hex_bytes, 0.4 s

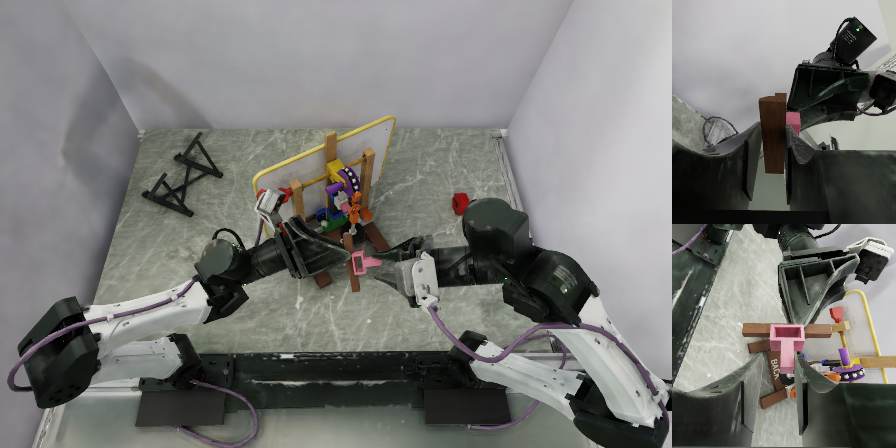R 78 596 277, -93 37 7, -18 -61 77, 29. L 20 615 315, 90 -37 22, -17 -77 -62, 21. Camera 963, 1 86 51, 100 -1 0

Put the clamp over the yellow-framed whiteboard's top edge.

8037F880380180A805A747FC7FC7FE8037FD800FFF
